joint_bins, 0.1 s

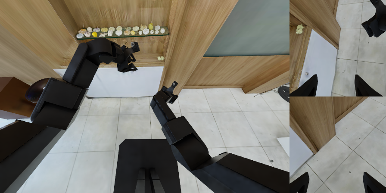R joints -14 -9 23 -66 -16 -68 20, 568 -164 133, 55 -53 -64, -70 -72 0, 73. L joints 38 -23 -26 89 39 -55 -65, 599 82 373, 35 -59 -73, -93 -18 -31, 49. Torso joints 20. Base. Camera 218 25 716, 49 1 -87, 1 -100 0

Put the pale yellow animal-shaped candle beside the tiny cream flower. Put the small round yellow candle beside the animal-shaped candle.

128 128 128 128 128 128 128 188 128 128 128 128 128 128 128 126 128 132 128 128
